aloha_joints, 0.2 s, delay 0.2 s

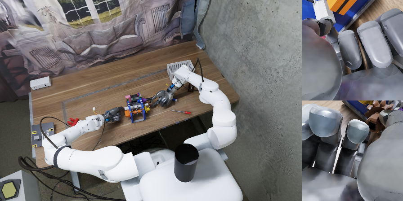R joints 7 -33 -79 -45 58 -62 55, 509 -89 67, -25 97 1, 29 7 95, 17, tips -46 -152 230, -45 -179 230, -8 -128 156, 13 -124 144, 20 -139 139. L joints -18 60 116 -95 -101 5 0, 537 99 67, 4 -100 -8, 26 9 -96, 0, tips -43 167 216, -45 171 217, -16 144 139, 0 148 130, 17 150 127. Camera -195 170 1238, 52 -19 -83, -34 -94 0
[-0.309, 1.044, 2.033, -1.662, -1.765, 0.093, 0.002, 0.00, -0.043, 0.167, 0.216, -0.045, 0.171, 0.217, -0.016, 0.144, 0.139, 0.000, 0.148, 0.130, 0.017, 0.150, 0.127, 0.118, -0.569, -1.378, -0.783, 1.019, -1.075, 0.963, 0.17, -0.046, -0.152, 0.230, -0.045, -0.179, 0.230, -0.008, -0.128, 0.156, 0.013, -0.124, 0.144, 0.020, -0.139, 0.139]

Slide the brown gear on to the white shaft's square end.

[-0.309, 1.044, 2.033, -1.662, -1.765, 0.093, 0.002, 0.00, -0.043, 0.167, 0.216, -0.045, 0.171, 0.217, -0.016, 0.144, 0.139, 0.000, 0.148, 0.130, 0.017, 0.150, 0.127, 0.113, -0.564, -1.370, -0.781, 1.029, -1.084, 0.963, 0.00, -0.046, -0.152, 0.230, -0.045, -0.179, 0.230, -0.008, -0.128, 0.156, 0.013, -0.124, 0.144, 0.020, -0.139, 0.139]
